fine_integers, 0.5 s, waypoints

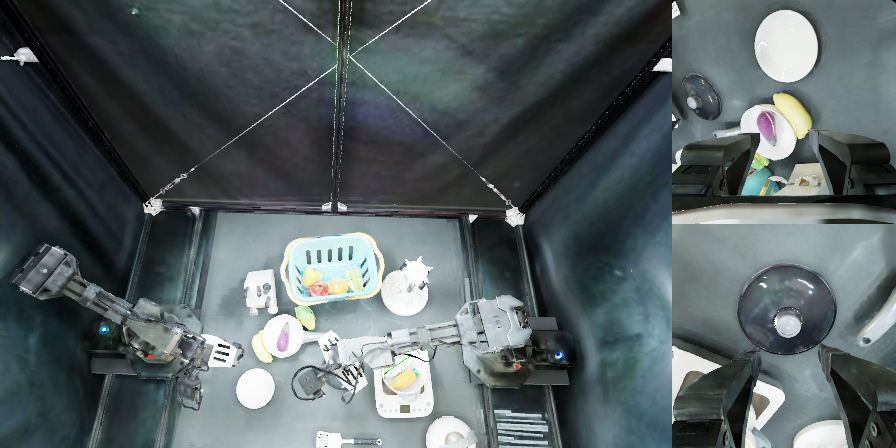R -65 -31 91, 0 2 -100, 82 58 1, 45. L -48 239 143, 0 -40 -92, 24 89 -38, 44. Camera -217 14 1241, 44 -1 -90, 2 -100 3
-6454,-3083,9071,-14419,-27779,-242,4497,-4799,23882,14273,3718,30023,-6179,4416

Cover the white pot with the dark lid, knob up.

-6429,-3492,8012,-14419,-27901,52,4534,-4784,23874,14273,3724,30015,-6185,4492
